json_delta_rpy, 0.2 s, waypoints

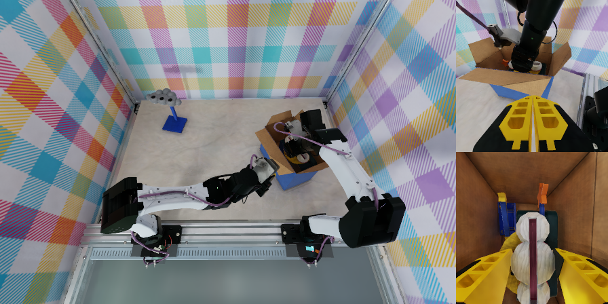R 317 -274 167, 46 0 -89, 39 -90 20, 60. L 180 -146 219, 55 -77 -32, -82 -58 -1, 0. Camera -109 0 850, 51 1 -86, 0 -100 -2

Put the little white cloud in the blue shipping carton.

{"right": {"position": {"x": -0.5, "y": -0.5, "z": 4.7}, "rotation": {"roll": 0.2, "pitch": -1.0, "yaw": -0.4}, "grip": 0.56}, "left": {"position": {"x": 0.1, "y": -0.1, "z": 0.1}}}
